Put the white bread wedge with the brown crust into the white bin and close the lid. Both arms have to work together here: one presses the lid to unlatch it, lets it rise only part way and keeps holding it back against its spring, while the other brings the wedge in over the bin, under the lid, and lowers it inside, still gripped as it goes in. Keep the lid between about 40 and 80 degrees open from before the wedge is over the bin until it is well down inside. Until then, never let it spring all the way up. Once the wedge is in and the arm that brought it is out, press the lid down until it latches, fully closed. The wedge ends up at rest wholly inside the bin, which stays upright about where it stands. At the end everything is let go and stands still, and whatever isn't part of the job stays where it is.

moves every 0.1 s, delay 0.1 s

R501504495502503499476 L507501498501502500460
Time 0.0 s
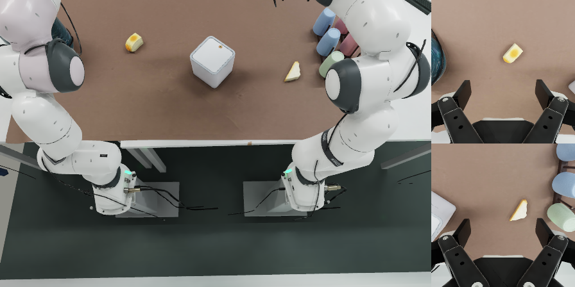C572 R569709456498600500600502498087e589645337 L395707468499600503600501504087e390651346

R502508491503506498476 L514502496502503499460
R505517480507512496476 L530505491504507499460
R507523468511517494492 L543507486505510498460
R510534452516523490500 L561509477507514498460
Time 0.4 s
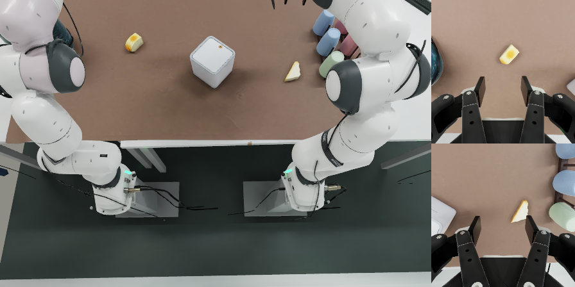C572 R570713456499600503600501491063e589644334 L400708468500600505600500501048e391650345

R512542438519528488500 L572510470509517497460
R513553430522531487500 L579511465510519496471
R515560426523533487500 L580513462511520496487
R517568431523532488500 L579515461511521495500
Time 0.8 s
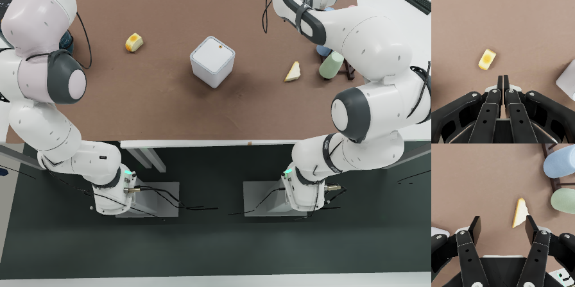C572 R572726444513598517593494463063e588642317 L423712464503599513599499484002e394648338

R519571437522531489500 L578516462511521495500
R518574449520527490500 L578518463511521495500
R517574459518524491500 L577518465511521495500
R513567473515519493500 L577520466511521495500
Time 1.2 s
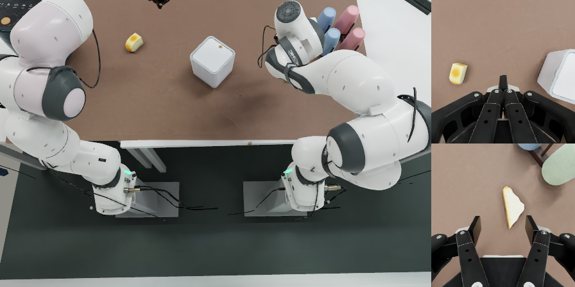C572 R576749426531590529575495435063e584644302 L449717456510597523593499462000e396646330

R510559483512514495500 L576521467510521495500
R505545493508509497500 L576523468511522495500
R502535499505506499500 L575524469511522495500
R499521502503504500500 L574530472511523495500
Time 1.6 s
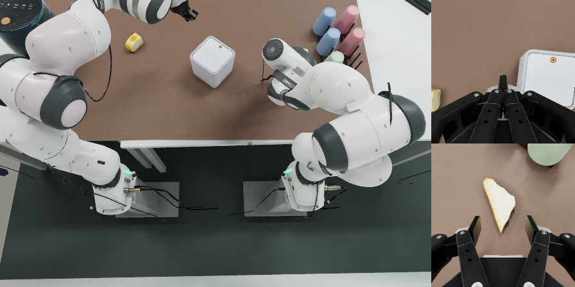C572 R579766420542584534565498424063e577644304 L475724448520593530582501442000e399646328

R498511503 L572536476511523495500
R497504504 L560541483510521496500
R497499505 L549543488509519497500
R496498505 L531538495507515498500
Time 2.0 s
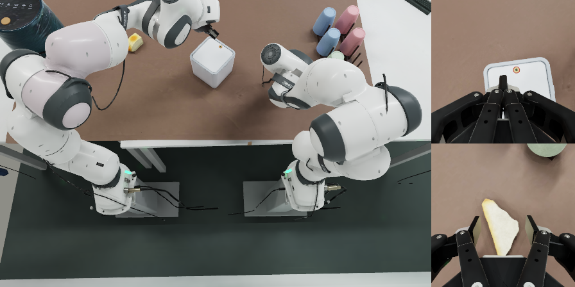C572 R580771419543584533563498422063e576644309 L496735440532589534567505426000e403647331

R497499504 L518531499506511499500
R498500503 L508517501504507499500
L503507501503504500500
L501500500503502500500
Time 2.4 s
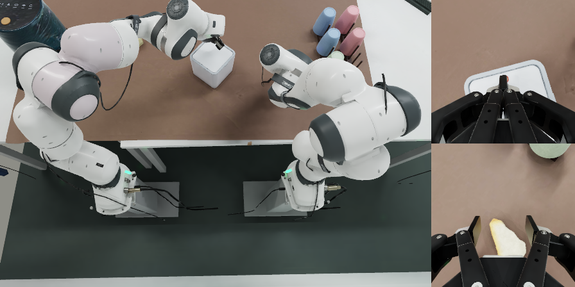C572 R579770420543583534563500422063e576644309 L502745439536587534559507419000e405649336

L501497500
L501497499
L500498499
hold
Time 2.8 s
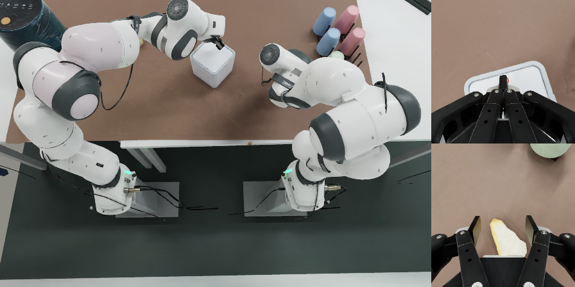C572 R579771421543584534563500422063e576644309 L503744439537586535558508419000e406649337

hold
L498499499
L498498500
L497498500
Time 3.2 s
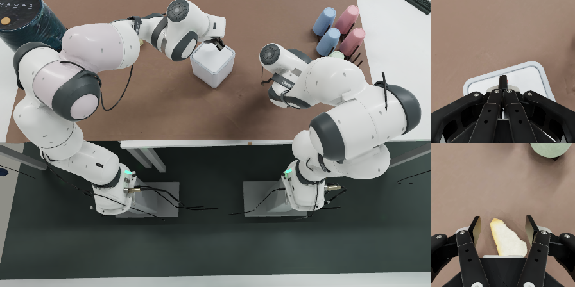C572 R579771421543584534563500422063e576644310 L503745439537586535557509418000e406649336

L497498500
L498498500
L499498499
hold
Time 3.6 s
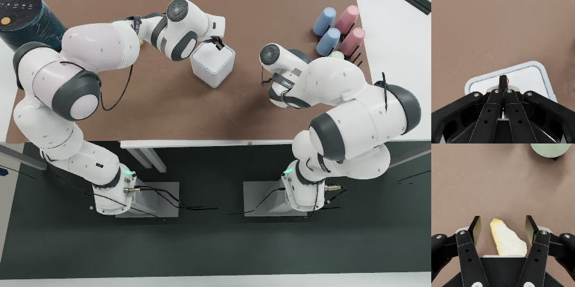C572 R579771421543584534563500422063e576644310 L503744439537586536557509419000e406649336

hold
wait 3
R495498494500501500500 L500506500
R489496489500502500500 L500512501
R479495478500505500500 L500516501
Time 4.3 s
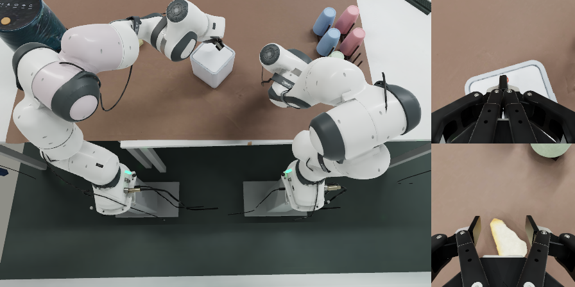C572 R578771421543584534563500422063e576644309 L502744439537586536557510418000e405649336

R470493468500507500500 L502519502
R474491471500507499500 L504516503
R477496472501506498500 L506518504
R483501474501506498500 L507519506
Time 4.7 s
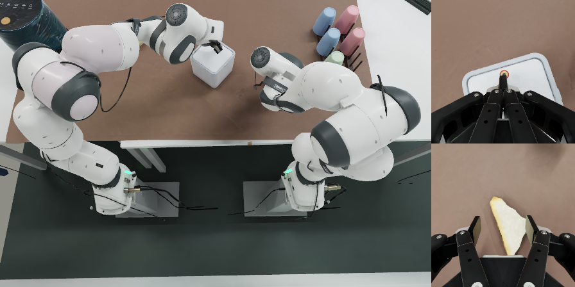C572 R570771414543585531559500419063e576644307 L501748438536586536557510418000e406649336

R488504478501506499500 L508517506
R493510482500504499500 L508518506
R497514486500503500500 L509517506
R500516488 L508516506
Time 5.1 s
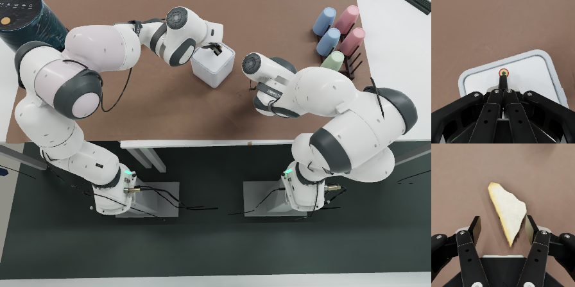C572 R566773410545584531556501417063e575645306 L500751438536586536557510418000e406649338

R502517491 L508516506
R502517494 L507517505
R501517496 L507519504
R501515496 L507520504
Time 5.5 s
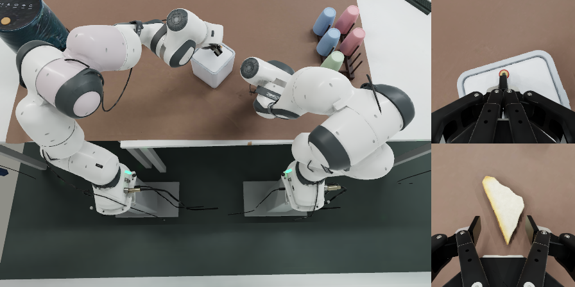C572 R566776409546583531555501416063e574645308 L501752438536586537557511419000e406650338

R501514496 L507520504
R500513496 L506520504
R500512497 L506520503
R500509497 L506520503497500499500
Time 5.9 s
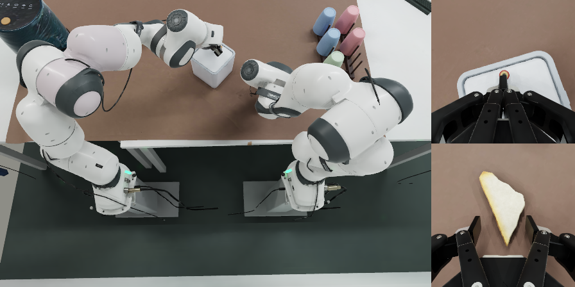C572 R566780408546583531554501416063e574644311 L501752439536585537557511419000e407650338

R500506497 L506520503497500499500
R500503498 L506520503497500499500
R500502498e503499504 L506520503497500499500
R500502498499500500460e503499504 L506520503497500499500
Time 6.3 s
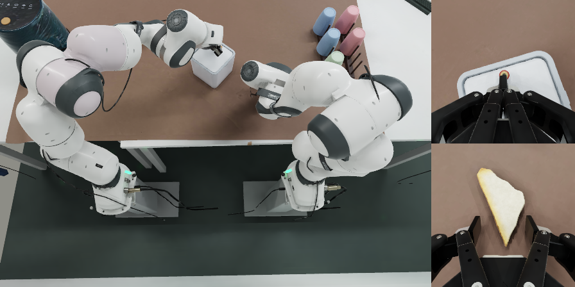C572 R566781408546584530554501416063e574644313 L501752439536585537557511419000e407650338

R500502498499500500460 L506520503497500499500
R499502498499500500460 L506520503497500499500
R499501498499500500460 L506520503497500499500
R499500499500500500468 L506520503497500499500
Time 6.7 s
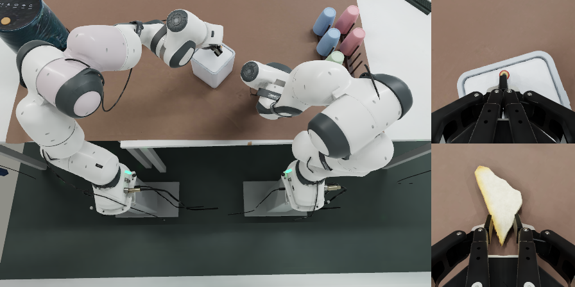C572 R566782408546584530554500416029e575644314 L501752439536585537557511419000e407650338

R500499499500501500475 L506520503497500499500
R500499499500501499475 L506520503497500499500
R501499499500500499475 L506520503497500499500
L506520503497500499500
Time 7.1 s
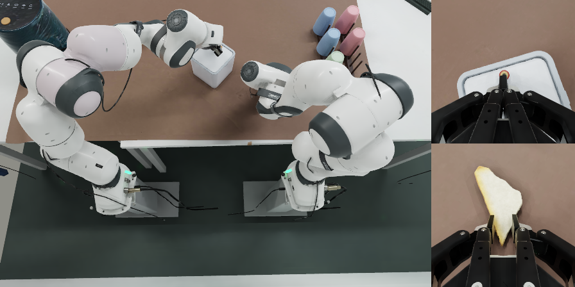C572 R566782408545584530554500416026e575644314 L501752439536585537557511419000e407650338

L506520503497500499500
L506520503497500499500
L506520503497500499500
L506520503497500499500
L506520503497500499500
L506520503497500499500
L506520503497500499500
L506520503497500499500
L506520503497500499500
L506520503497500499500
L506520503497500499500
R500493501499500501490 L506514503497500499500
R500486501498500502490 L506509503497500499500
R498471500496500506490 L505497502497500499500
R497457500495500508490 L504486501497500499500
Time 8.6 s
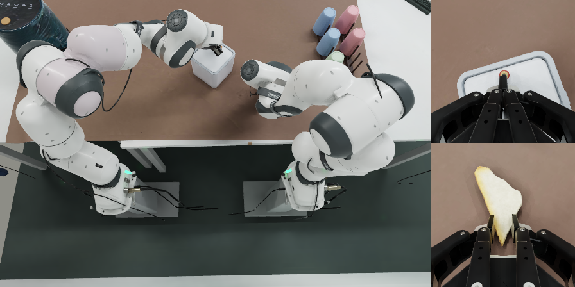C572 R566781408545585528554499416025e576644313 L501752439536585537557511419000e406650338

R492439502493500513490 L501475497497500499500
R487427503491500517490 L497466492497500499500
R477422504487499524490 L491464487
R469422506484499529490 L487464482
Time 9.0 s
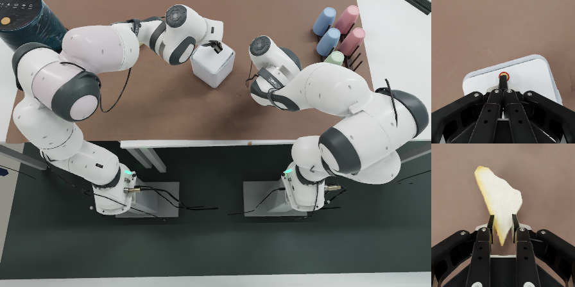C572 R563765409534593517552497414025e581644304 L501746438536585537558510419000e405648335

R461430509481499533490 L482469477
R455438512479500535490 L478474473
R450449517478500536490 L476480470
R445458522477499537490 L475485468
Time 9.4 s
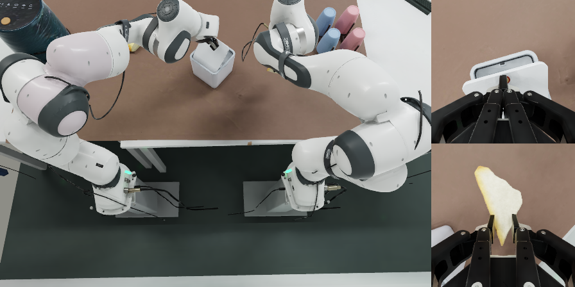C572 R554743410503600498551497414025e588644301 L496735433537586537558510419000e401645324

R440467528476499537490 L478491472
R437472533476499537490 L482495476
R435477538477499536490 L489498483
R433480540478499536490 L496500489
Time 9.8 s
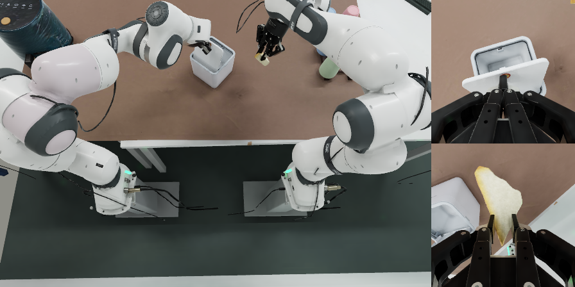C572 R538731413468591474551494414025e589643317 L490732426536586537558510419000e397644314

R435485542480500534490 L500501494
R437489543482500531490 L503501496
R441494543485500527490 L504501497
R444496543488500525490 L504501497
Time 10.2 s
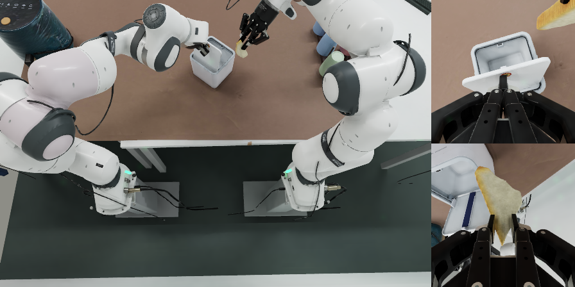C572 R519727422443569456553490416025e587646340 L488732424536586537558511420000e397644312

R449499541491500522490 L504500497
R452501539493500519490 L504500498
R460502534495500515490 L504499499
R468501530497501512490 L503499500
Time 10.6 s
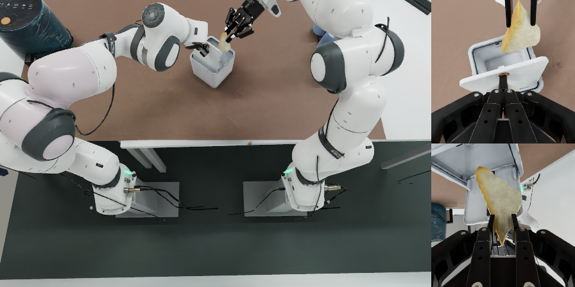C572 R505728430432553449554488417025e584653356 L489732423537586535558509419000e397644312

R479497523499501509490 L502499500
R487493517500502507490 L501499501
R492491512501502506490 L501498502
R494490510501502506490 L501498502
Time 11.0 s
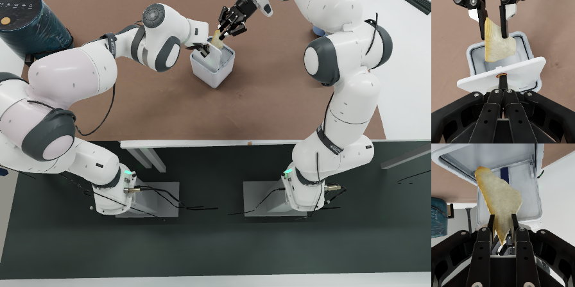C572 R500731435431548446556489418024e582658364 L489732423537586535557509419000e397644312

R494491508501502505490 L501499502
R494492508501502505490
R496494507501502504490
R498497506501501503490
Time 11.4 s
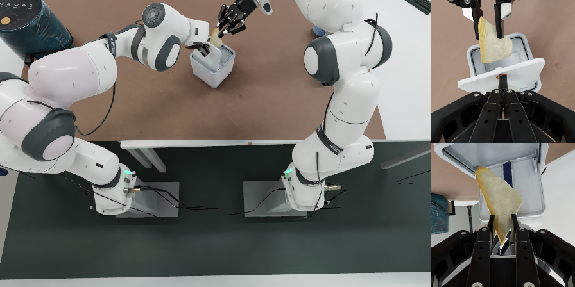C572 R499729435429547447555490417024e582659364 L489732423537586535557509418000e397644312

R499500505
R500502504
R500502502
hold
